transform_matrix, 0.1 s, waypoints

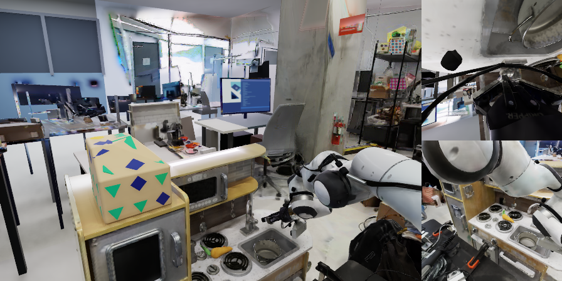R 775 -260 132, 77 31 -56, -29 95 14, 4. Camera -21 553 864, 82 -51 -27, -53 -85 0
matrix: -0.570 -0.285 0.771 0.775 -0.053 0.949 0.312 -0.260 -0.820 0.137 -0.556 0.132; gripper: 0.004

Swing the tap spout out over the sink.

matrix: -0.586 -0.236 0.775 0.729 -0.081 0.969 0.234 -0.220 -0.807 0.074 -0.587 0.192; gripper: 0.049
